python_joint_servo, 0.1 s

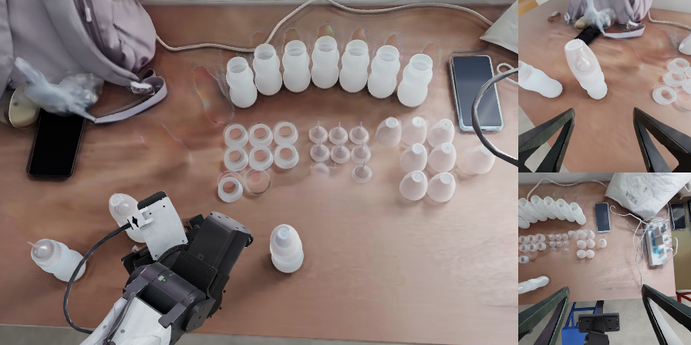R joints -14 78 98 -85 -7 -10, 274 -276 311, 43 1 -90, -3 -100 -3, 98. L joints -29 56 25 -37 -46 -53, 221 245 100, 58 51 -64, 59 -80 -11, 80. Camera 3 9 839, 41 12 -91, 7 -99 -10
right.servo_j([-0.239, 1.361, 1.706, -1.480, -0.117, -0.178])
right.gripper.move(0.098)
left.servo_j([-0.513, 0.984, 0.439, -0.646, -0.811, -0.931])
left.gripper.move(0.080)

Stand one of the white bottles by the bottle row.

left.servo_j([-0.597, 1.140, 0.386, -0.605, -1.013, -1.321])
